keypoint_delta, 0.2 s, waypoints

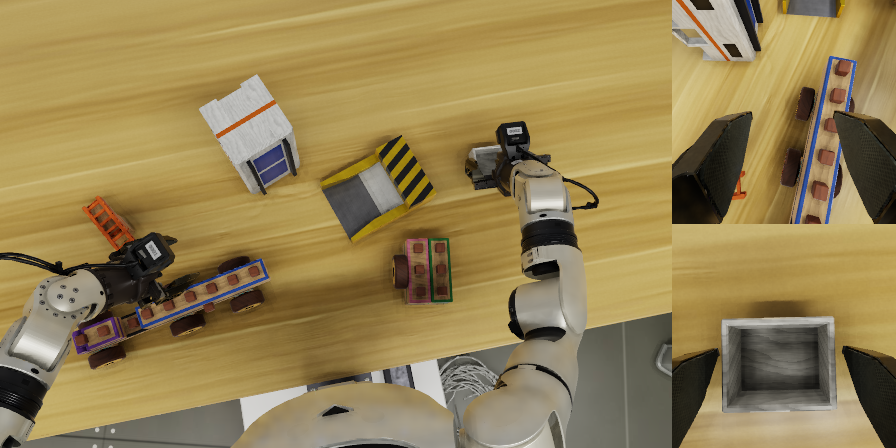R 252 855 273, -7 86 50, 99 0 13, 79. L -203 733 99, 51 77 38, 58 1 -81, 51. Camera 894, 0 98 20, 100 0 0

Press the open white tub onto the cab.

R498509500496501497505500500 L500500500503500497498500504
